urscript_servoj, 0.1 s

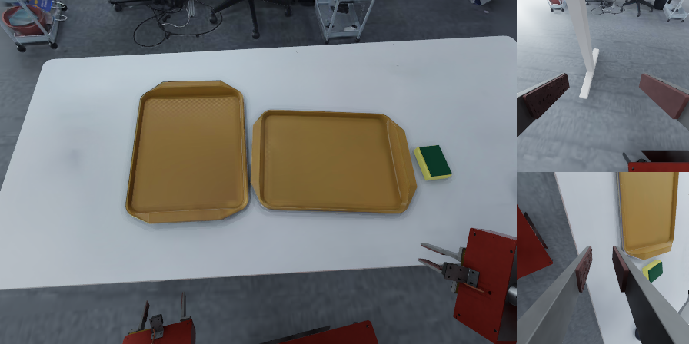R joints 145 -88 -109 -116 20 135 -40, 447 -214 114, 51 8 -86, 82 -32 46, 26. L joints -68 -90 103 -105 20 37 -22, 489 395 -164, 75 -1 -66, 1 -100 2, 94. Torso joints 583. Base. Camera 433 180 711, 41 -13 -90, -21 -98 4
servoj([2.5296, -1.5398, -1.9059, -2.0219, 0.3424, 2.3574, -0.6904]) # right
rq_move(184) # right
servoj([-1.1944, -1.5721, 1.8032, -1.8374, 0.3574, 0.6463, -0.3881]) # left
rq_move(0) # left
set_torso([0.583])
set_base([0.000, 0.000, 0.0000])

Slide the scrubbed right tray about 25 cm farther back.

set_base([0.010, -0.002, 0.0182])
